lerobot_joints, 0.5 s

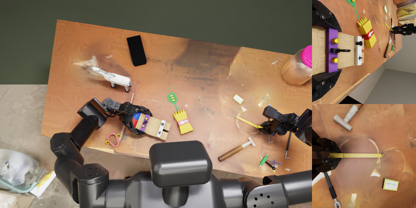R joints -110 -81 156 -85 -40 3 35, 321 -510 17, 13 22 -97, 88 -48 0, 12. L joints -35 38 -61 -61 20 -26 -71, 338 76 25, -30 -81 -51, -94 35 0, 92. Camera 13 58 1315, 32 -1 -95, -1 -100 1
{"right_j1.pos": -110.3, "right_j2.pos": -81.1, "right_j3.pos": 156.3, "right_j4.pos": -85.1, "right_j5.pos": -40.2, "right_j6.pos": 2.8, "right_j7.pos": 35.1, "right_grip.pos": 11, "left_j1.pos": -34.8, "left_j2.pos": 37.7, "left_j3.pos": -61.3, "left_j4.pos": -61.5, "left_j5.pos": 20.2, "left_j6.pos": -26.4, "left_j7.pos": -71.1, "left_grip.pos": 89}

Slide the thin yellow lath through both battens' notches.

{"right_j1.pos": -124.3, "right_j2.pos": -97.7, "right_j3.pos": 148.9, "right_j4.pos": -96.7, "right_j5.pos": -22.7, "right_j6.pos": 17.1, "right_j7.pos": 51.9, "right_grip.pos": 0, "left_j1.pos": -34.8, "left_j2.pos": 37.7, "left_j3.pos": -61.3, "left_j4.pos": -61.5, "left_j5.pos": 20.2, "left_j6.pos": -26.4, "left_j7.pos": -71.1, "left_grip.pos": 50}
